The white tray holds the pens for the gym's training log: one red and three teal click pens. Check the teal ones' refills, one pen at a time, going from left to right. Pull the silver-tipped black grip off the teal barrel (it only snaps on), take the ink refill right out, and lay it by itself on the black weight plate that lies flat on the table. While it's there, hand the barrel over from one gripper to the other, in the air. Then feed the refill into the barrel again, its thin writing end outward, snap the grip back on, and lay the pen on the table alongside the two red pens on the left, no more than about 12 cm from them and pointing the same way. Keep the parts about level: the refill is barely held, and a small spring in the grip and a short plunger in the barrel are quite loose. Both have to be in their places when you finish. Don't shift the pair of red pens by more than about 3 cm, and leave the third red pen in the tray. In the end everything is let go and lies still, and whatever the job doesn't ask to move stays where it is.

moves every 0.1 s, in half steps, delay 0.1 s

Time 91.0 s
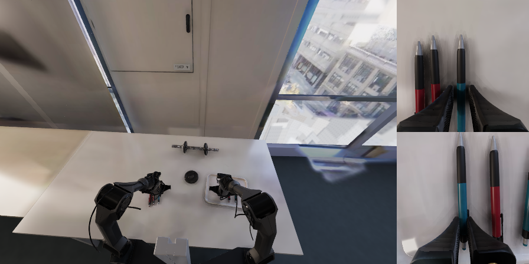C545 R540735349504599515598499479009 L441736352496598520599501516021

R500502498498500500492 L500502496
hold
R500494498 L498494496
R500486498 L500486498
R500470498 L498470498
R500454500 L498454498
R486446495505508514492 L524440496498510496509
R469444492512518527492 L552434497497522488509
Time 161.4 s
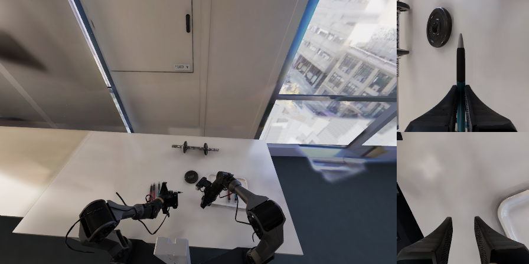C545 R511716329461591483553537576029 L459723347522572566506566425009

R514500525506518496500 L449506517484486497492
R516502525504518494500 L449502519484484495492
R519504523503520492500 L443498524484482495492
R524504525503524492500 L428498531482478493492
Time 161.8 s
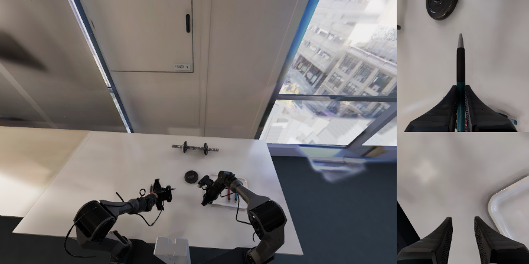C545 R514716331463592487561534571029 L449724351516577561516559421009

R517504521504518494500 L449498519486486495492
R523504523504520494500 L447494517484480495492
R530506524501526492500 L437490522482474495492
R527504522501524492500 L445490519484474495492
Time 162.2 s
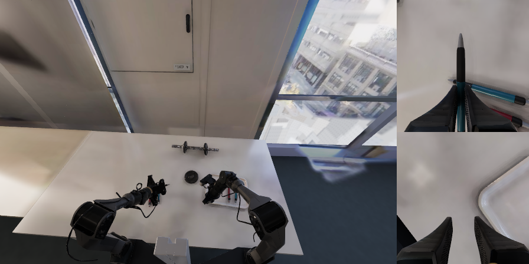C545 R517717334466594491569531565029 L439724355511582556528552419009

R532504524503526490500 L451488515482472495492
R538504526503530490500 L455490511480466493492
R544504527503534488500 L458492509477458491492
R548504527503536488500 L466496504477454491492
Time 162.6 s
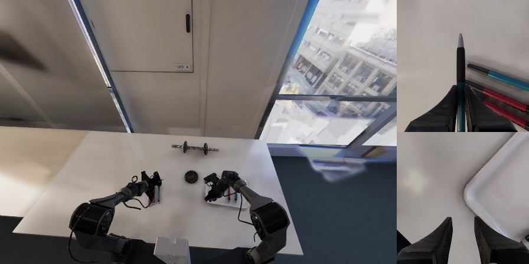C545 R523717336471596496580527554029 L432721359504586551545544422009

R550502525505536488500 L476502498475454492492
R552502525505536490500 L484504495475452490492
R552500523505536490500 L493506490477452489492
R554500523505536490500 L503506488479452489492
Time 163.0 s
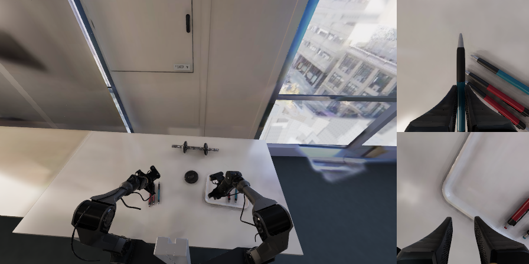C545 R530718339477597501589521540029 L429720360498591542564534431009

R553500521507536490500 L511508485481454489492
R555500521507536490500 L517506485483454489492
R555498519507536490500 L521506483483452489492
R555498519505536490500 L525506482485452489492
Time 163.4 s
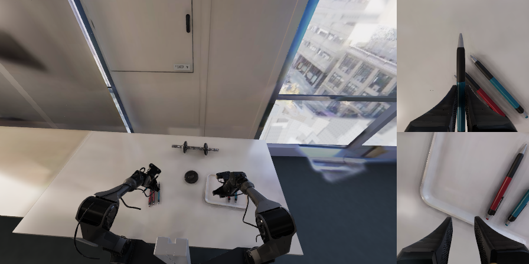C545 R540718341484599506597514521029 L432721358494594533585522452009

R555498519505534490500 L529504480485452487492
R555498517505534490500 L533504480487452487492
R553498517507534490500 L537504480487452487492
R553500515507534490500 L541504479489450487492
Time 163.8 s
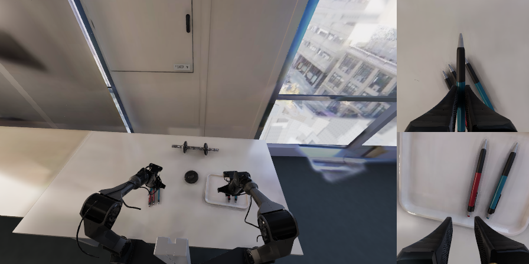C545 R549718342492599509600507503029 L438721357493596526596514474009

R551502515507534490500 L543506479489450487492
R549502515507534492500 L541506479489450487492
R533502514506524494500 L527506482491466491492
R527504512506522496500 L523508483491468491492
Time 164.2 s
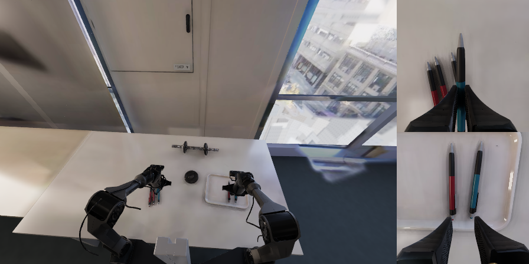C545 R557718343500599512599502485029 L445721355494597522600506499009

R523508513506520496500 L521512485491468491492
R521510511506518496500 L521512487492468493492
R513514511506512496500 L513514489494478494492
R507518510504508498500 L505516490494490498492
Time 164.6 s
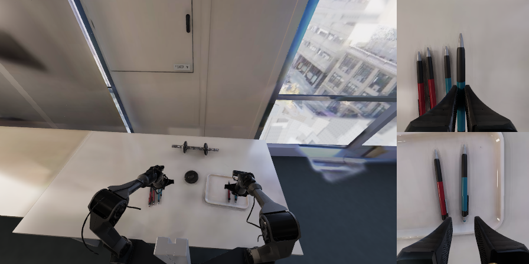C545 R560719343503599513597500477029 L448723355495598520599502514009

R503522510 L499520490
R501524508 L499522492
R501526508 L501522492
R501518508 L499518490
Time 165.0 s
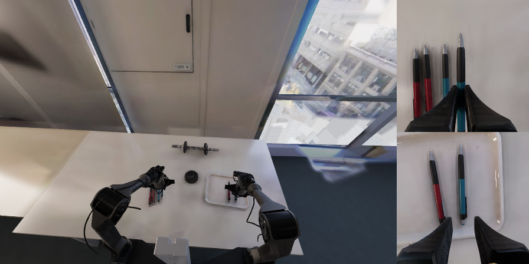C545 R560722343504599514597500476029 L448725355496598519599502516009

R501514508 L499512490
R501508508 L499508490
R498508506 L497506490
R500508506 L497506490
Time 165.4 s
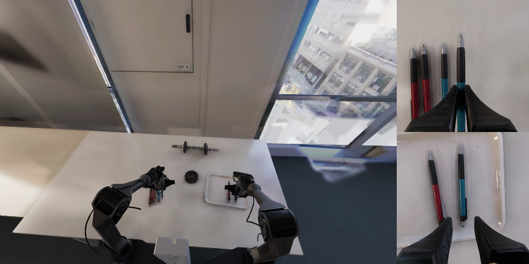C545 R560722344504599514597500476029 L448726354496598519599501516009

R500508506 L497506490
R498506506 L498506492
R498504502 L500504494
L500502496
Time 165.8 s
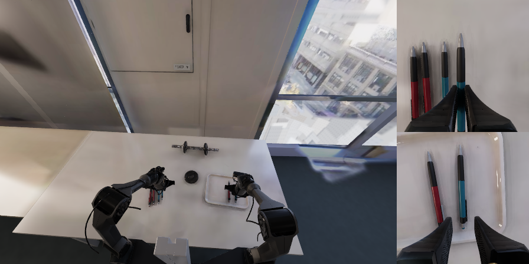C545 R560723344504599514597500475029 L448727354495598518599502516009

hold
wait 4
R500520502 L500516498
R502542502 L500532498
R502554502 L500542498
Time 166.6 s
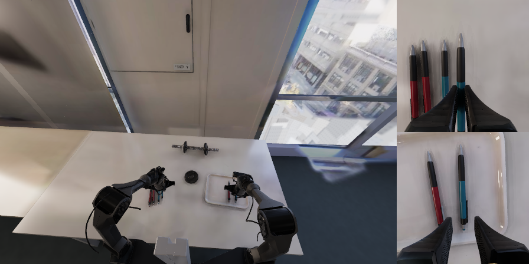C545 R560726344504599514597500475029 L448729353495599516599503516009

R500556502500498500500 L502542504
R500540504 L502530506
R500526504 L502522508
R500514504 L501512508506502500492
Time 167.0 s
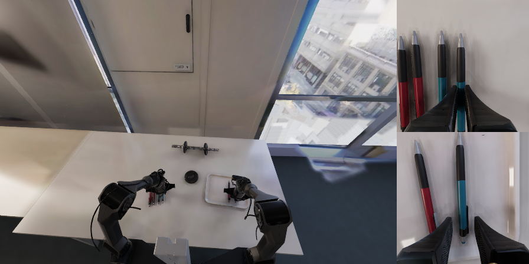C545 R560734344504599514597499476029 L448735352495599515598502518009

R500510502 L501508508506502500492
R500506502500500500483 L501504508
R500502500500500500483 L501502508
R500502498500500500491 L501502508
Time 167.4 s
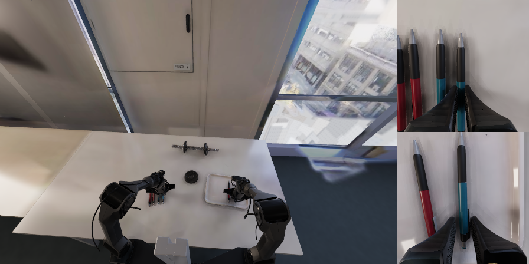C545 R560735345504599515597500476014 L448736352495599516598502518009

R502502498 L501502508
L501502508
L502502506
R502502498498500500488 L502500506502502500514
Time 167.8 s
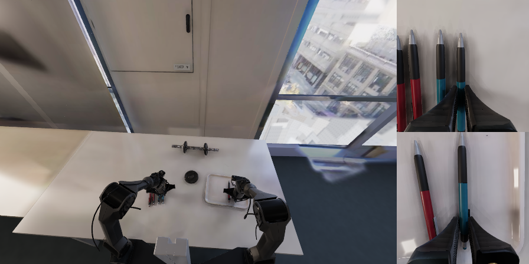C545 R560735345504599515597500476013 L448736352495598517598502518009

R502502498498500500488 L502500506502502500514
R502502498498500500492 L502500506502502500510
R502502498498500500492
R502502498498500500492
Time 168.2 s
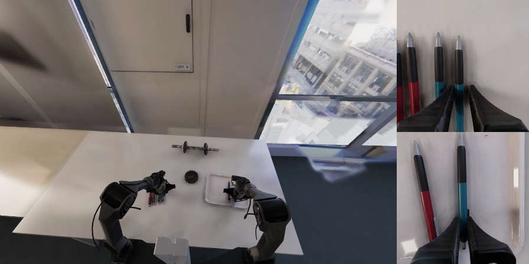C545 R560735345504599515597500476009 L448736353495598518599502517021

hold
R500494498 L500492500
R500486498 L500484500
R500468500 L498468500
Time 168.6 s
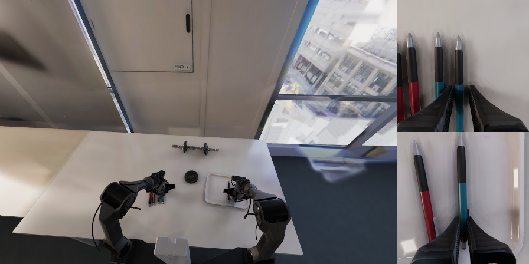C545 R560735345504599515597500477009 L448736353495598518599502517021

R500452500 L500452502
R478446495507510512492 L524440496500512494509
R456446497513518521492 L546438491497522488509
R437454494518524529492 L567442486495530484500
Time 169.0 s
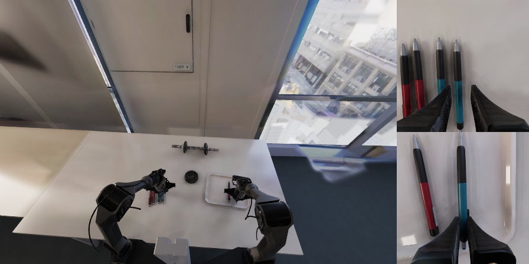C545 R559730343501599513596502473009 L450729353498598518599500511029

R427464483516526533492 L579446481493534482500
R437472488514522527492 L567456482495528484500
R435472490516522527492 L569456482495526482500
R431470490520522527492 L575454479493526482500
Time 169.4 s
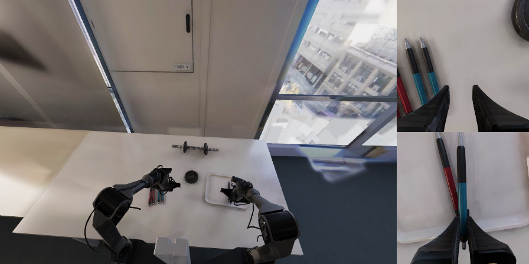C545 R549727338489598517591517463009 L461724350508599513600493494030

R433472490520520525492 L573456481495526482500
R431472490520520527492 L579454479495528482500
R429472488522522527492 L581456479495530482500
R433472490520520527492 L579456479495528482500
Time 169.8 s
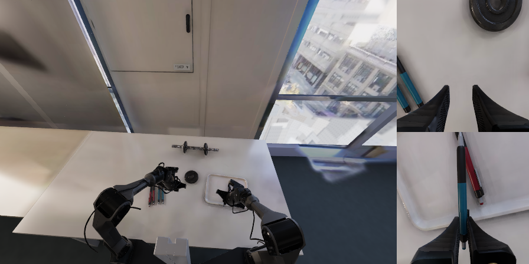C545 R539725334479594526584531455009 L473718348518598509596484479030

R431472490522522529492 L579460477493528482500
R429470490524520529492 L583462475491530483500
R433470490524518529492 L577466475491528485500
R433470490524518531492 L579464475491530483500
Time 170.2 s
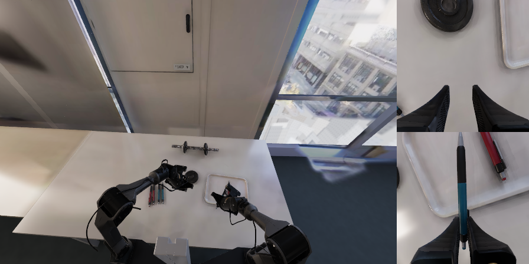C545 R529724330471589536575544451009 L485713346527596503590475465030

R431470490526518532492 L581464475491530483500
R437470492524518529492 L575466475491528483500
R437468494526518532492 L576466473491530481500
R437466492528518532492 L576466473491532481500
